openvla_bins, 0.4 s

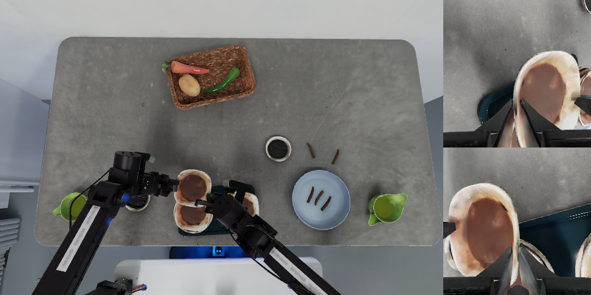R -35 148 736, -49 -23 84, 79 30 54, 6. L -141 108 742, 60 4 80, 80 8 -60, 7. Camera 853, 1 -18 -98

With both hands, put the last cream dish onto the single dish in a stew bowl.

126 179 127 129 128 130 0 127 178 128 129 128 130 0
